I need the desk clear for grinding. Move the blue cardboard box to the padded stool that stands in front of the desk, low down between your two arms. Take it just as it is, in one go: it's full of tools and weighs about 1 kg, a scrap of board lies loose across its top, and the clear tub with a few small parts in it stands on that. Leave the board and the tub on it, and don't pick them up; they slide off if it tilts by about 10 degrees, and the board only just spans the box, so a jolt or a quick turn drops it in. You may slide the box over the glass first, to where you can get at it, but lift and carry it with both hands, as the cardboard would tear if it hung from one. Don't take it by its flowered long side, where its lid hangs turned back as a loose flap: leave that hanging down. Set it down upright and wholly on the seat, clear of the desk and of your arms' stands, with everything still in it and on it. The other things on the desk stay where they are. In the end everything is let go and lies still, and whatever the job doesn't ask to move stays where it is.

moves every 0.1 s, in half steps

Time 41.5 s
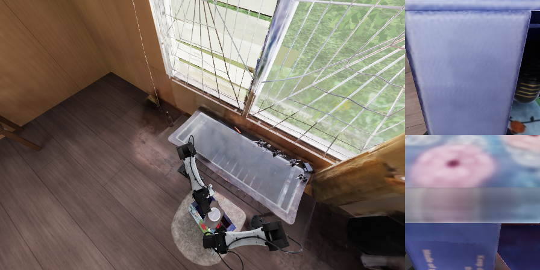C558 R535775243515598512441499580030 L496775294497600501560503420032

R502496503505504502490 L507500508504504495490
R502496503505504502490 L504498507
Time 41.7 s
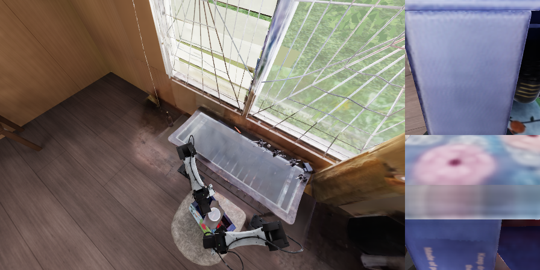C558 R535775243516598513441499581030 L497775294498600502559502420032

R500496504 L500498504
R500496504
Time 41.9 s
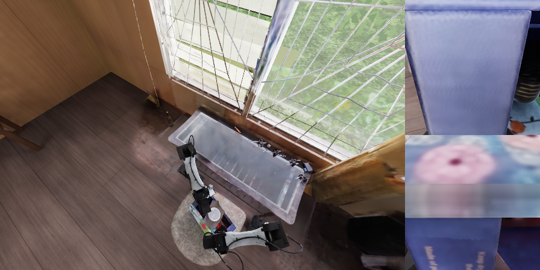C558 R535775243515598513441499581030 L497775294499600502559502419032

R500496504
R500496504
R500496504
R500496504
R500496504
R500496504
R502496503
R502496503
R499502503 L499504498
R497508502 L501510497498500501490
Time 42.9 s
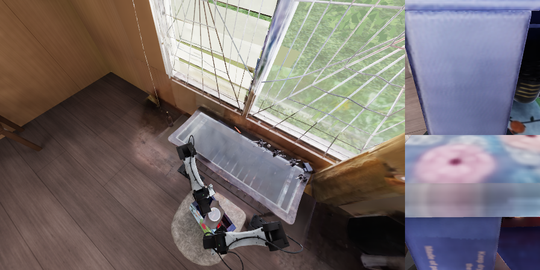C558 R535775243516598513441498581030 L497776294499600502559502419032

R497510502 L500510496
R497514502 L499514498
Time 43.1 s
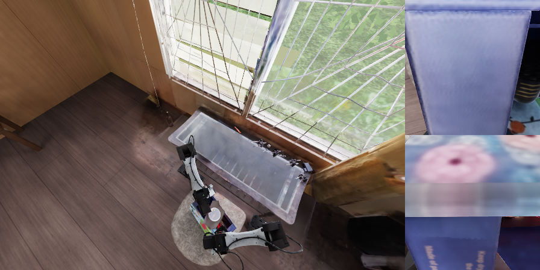C558 R535776243516598513442499581030 L497776294500600502559502419032

R494518501 L496518497
R497520502 L496518500
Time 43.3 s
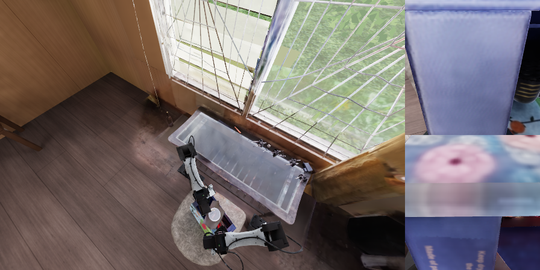C558 R535777243516598513442499581030 L497777294500600502559502419032

R498518501 L497518502502500503490
R498514501501502502522 L494512501500500504520
